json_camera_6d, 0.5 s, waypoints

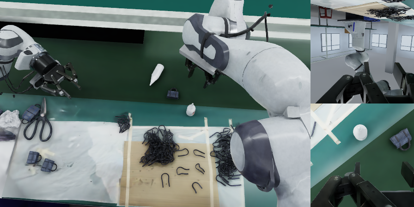R 158 -85 1040, -15 64 75, -75 -57 33, 66. L -288 -43 984, 74 65 -16, 66 -67 33, 42. Camera 1019, 0 -43 -90
{"right": {"position": [0.158, -0.085, 1.040], "rotation": [-0.641, 0.513, -0.571, -0.752, -0.569, 0.332], "gripper": 0.066}, "left": {"position": [-0.288, -0.043, 0.984], "rotation": [-0.108, 0.349, 0.931, 0.660, -0.675, 0.330], "gripper": 0.042}}

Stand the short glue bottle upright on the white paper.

{"right": {"position": [0.186, -0.038, 1.039], "rotation": [-0.507, 0.155, -0.848, -0.705, -0.640, 0.305], "gripper": 0.066}, "left": {"position": [-0.288, -0.043, 0.983], "rotation": [-0.107, 0.351, 0.930, 0.661, -0.674, 0.331], "gripper": 0.042}}
